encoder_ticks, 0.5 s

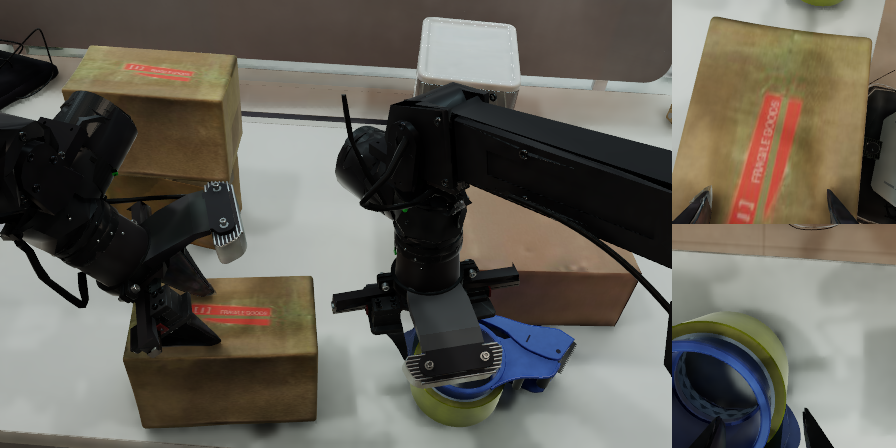R joints 40 117 101 -80 1 -152, 287 -76 85, -7 -9 -99, -18 98 -7, 39. L joints -16 83 62 -46 29 52, 282 133 124, 15 -56 -81, -96 -28 1, 57. Camera -117 10 623, 73 1 -69, 5 -100 3
2504,3378,3200,1142,2063,318,39,1862,2989,2750,1521,2379,2638,57

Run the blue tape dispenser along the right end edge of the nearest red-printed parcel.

2504,3378,3200,1142,2063,318,37,1887,2972,2793,1449,2372,2665,58
